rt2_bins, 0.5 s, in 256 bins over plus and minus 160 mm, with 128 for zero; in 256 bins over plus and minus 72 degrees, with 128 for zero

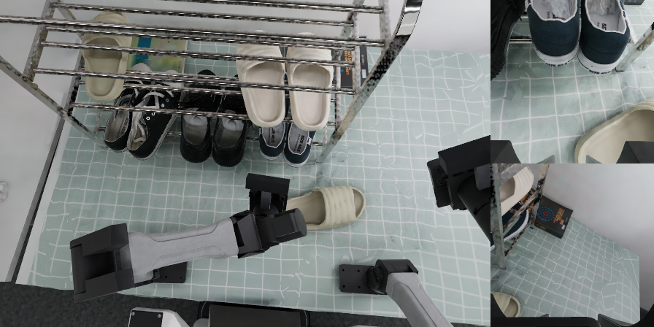R 201 -322 354, 81 -2 -59, 27 -87 40, 56. L 167 -11 83, 68 -19 -71, -14 -98 13, 35. Camera 23 48 915, 30 1 -96, 5 -100 0

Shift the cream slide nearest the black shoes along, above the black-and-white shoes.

0 128 128 128 128 128 128 61 172 142 192 199 118 82 132
